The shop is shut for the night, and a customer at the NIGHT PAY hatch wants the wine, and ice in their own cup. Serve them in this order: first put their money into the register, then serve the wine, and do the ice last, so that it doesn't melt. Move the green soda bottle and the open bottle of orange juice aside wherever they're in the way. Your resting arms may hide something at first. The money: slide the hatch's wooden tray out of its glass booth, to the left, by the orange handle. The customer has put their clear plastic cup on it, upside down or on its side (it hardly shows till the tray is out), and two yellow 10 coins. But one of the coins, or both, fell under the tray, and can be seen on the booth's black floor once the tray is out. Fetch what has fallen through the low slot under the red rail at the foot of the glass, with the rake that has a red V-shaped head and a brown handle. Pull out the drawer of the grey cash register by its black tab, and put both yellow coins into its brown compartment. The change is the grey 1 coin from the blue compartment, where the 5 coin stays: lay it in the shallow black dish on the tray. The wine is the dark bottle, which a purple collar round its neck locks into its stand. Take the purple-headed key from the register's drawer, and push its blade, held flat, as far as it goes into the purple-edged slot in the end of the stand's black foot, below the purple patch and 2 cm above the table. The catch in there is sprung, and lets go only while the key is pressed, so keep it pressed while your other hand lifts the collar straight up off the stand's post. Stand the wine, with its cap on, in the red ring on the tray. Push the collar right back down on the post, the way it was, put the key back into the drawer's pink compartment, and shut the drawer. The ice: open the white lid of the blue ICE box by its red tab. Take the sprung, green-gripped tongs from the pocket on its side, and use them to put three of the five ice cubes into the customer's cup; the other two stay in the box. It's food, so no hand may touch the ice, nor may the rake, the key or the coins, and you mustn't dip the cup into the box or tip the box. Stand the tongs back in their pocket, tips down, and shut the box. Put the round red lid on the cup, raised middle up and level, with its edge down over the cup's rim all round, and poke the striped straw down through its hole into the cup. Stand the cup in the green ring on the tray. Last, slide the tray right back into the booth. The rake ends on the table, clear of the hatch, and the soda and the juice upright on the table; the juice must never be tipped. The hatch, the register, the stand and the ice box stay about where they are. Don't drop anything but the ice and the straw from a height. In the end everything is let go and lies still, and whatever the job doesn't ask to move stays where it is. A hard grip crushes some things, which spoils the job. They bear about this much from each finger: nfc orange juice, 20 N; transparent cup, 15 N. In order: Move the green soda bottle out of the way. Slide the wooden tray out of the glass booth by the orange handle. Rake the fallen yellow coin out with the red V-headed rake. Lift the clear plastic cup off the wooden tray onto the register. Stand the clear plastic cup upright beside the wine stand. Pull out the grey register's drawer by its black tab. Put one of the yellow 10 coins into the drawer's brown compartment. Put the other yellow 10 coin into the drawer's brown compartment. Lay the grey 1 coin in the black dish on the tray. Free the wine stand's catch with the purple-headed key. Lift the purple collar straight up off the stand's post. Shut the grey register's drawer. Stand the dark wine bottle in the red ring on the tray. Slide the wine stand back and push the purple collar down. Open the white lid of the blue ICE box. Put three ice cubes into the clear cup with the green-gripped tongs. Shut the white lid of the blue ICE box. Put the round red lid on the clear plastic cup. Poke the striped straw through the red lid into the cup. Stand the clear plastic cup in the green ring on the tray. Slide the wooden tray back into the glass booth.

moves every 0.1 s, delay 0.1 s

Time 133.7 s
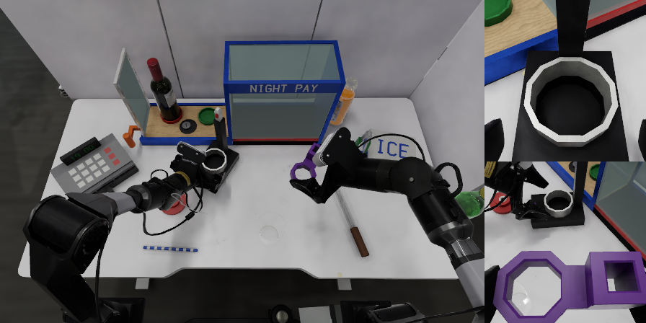C562 R535651322437565543557501582088 L478706350538567564587499451099

L512508523504500499500
L509502516503500499500
L507497510
L505494506
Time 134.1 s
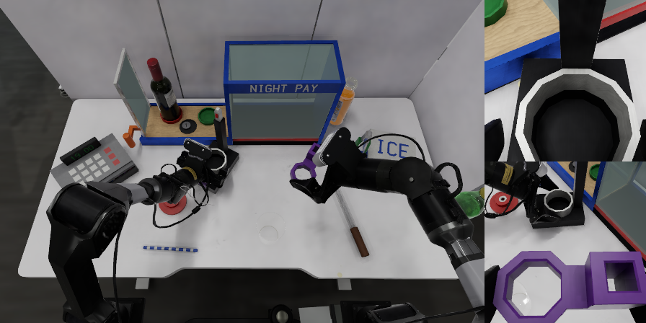C562 R535651322437565543557501582088 L480710355537566565587499451099

L504494504
L504494504502500499467
L504495504502500499467
L503496503502500499481
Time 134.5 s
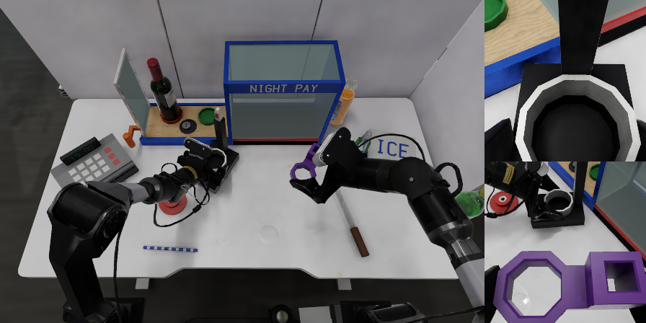C562 R535651322437565543557501582088 L481710356538566565587499451080

L501497503501500499493
L500497503501499500493
L500497503501499499492
L500497503
L500497503
